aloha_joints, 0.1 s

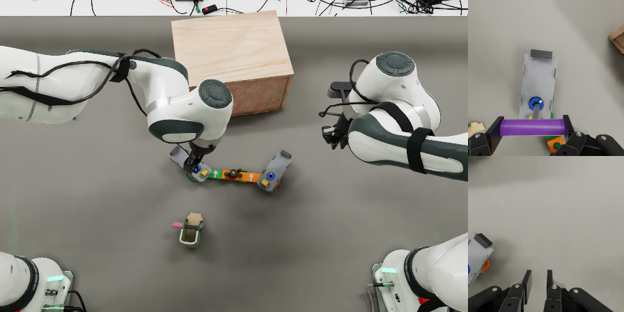R joints 26 -19 4 -153 2 135 30, 340 -325 175, 0 0 -100, -1 -100 0, 22. L joints -6 30 -55 -115 35 120 -140, 329 73 119, 2 17 -98, 87 -50 -7, 72. Camera -60 -3 1028, 40 -3 -92, -3 -100 2
[-0.097, 0.526, -0.953, -2.005, 0.618, 2.092, -2.440, 0.81, 0.451, -0.326, 0.076, -2.678, 0.029, 2.354, 0.528, 0.25]

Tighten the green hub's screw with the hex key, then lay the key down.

[-0.084, 0.518, -0.966, -2.016, 0.614, 2.091, -2.438, 0.37, 0.451, -0.326, 0.076, -2.678, 0.029, 2.354, 0.528, 0.25]
